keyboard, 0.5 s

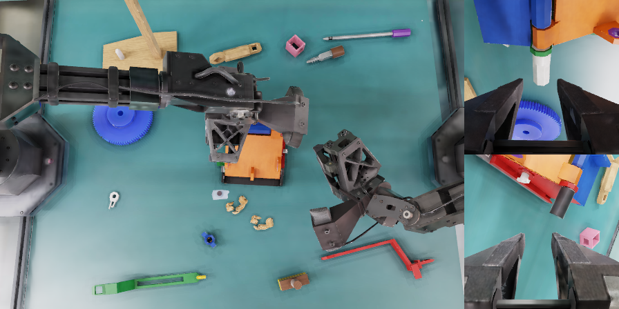R 125 698 157, -49 67 55, -35 -74 58, 21. L -56 690 215, -23 97 12, -6 11 -99, 26. Camera 792, -4 97 22, 100 5 0

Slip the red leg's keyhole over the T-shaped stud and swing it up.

R> d18 f4 s20 i5 q17 l10
